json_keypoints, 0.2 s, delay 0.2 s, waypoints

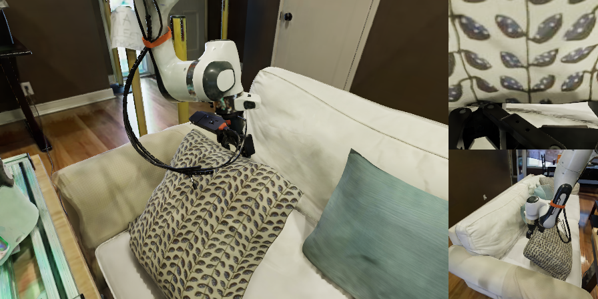R 561 -59 386, 7 -22 -97, 8 97 -22, 89. Camera 115 -486 848, 56 61 -56, 76 -65 5
{"arm": {"points": [552.8, -32.7, 502.8, 556.0, -112.2, 397.8, 565.2, -6.4, 374.3]}}

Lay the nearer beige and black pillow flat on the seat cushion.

{"arm": {"points": [605.5, -35.4, 462.7, 616.2, -113.7, 357.3, 622.5, -7.4, 335.1]}}
